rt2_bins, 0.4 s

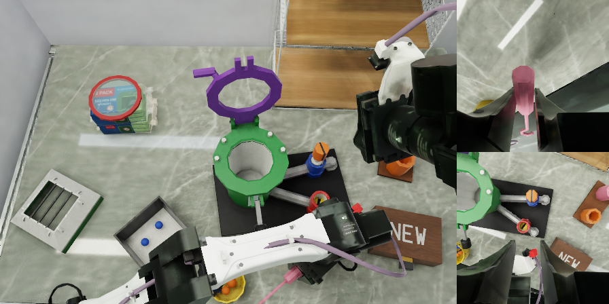R 299 -197 329, 65 24 -72, 34 -94 0, 30. L 131 -120 52, 1 0 -100, -75 -66 0, 20. Camera 6 -4 869, 43 5 -90, 5 -100 -3

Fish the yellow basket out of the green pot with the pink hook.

0 128 128 128 128 128 128 166 128 128 125 129 129 129 255
